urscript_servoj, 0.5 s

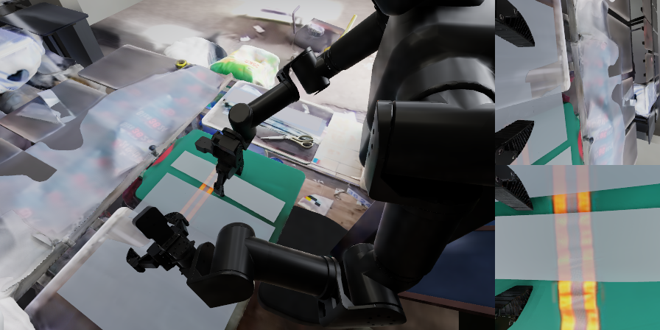R joints -43 -7 69 -59 -119 26 -70, 389 17 -8, 2 0 -100, -20 -98 0, 105. L joints 9 11 17 -117 -8 46 -38, 480 334 166, 79 -22 -57, -28 -96 -1, 105. Camera 146 478 799, 21 -57 -79, -94 -35 1
servoj([-0.7418, -0.1239, 1.2103, -1.0346, -2.0803, 0.4596, -1.2177]) # right
rq_move(0) # right
servoj([0.1516, 0.1963, 0.2991, -2.0415, -0.1330, 0.7993, -0.6639]) # left
rq_move(0) # left

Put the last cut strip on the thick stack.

servoj([-0.7446, -0.1207, 1.2176, -1.0305, -2.0764, 0.4605, -1.2160]) # right
rq_move(23) # right
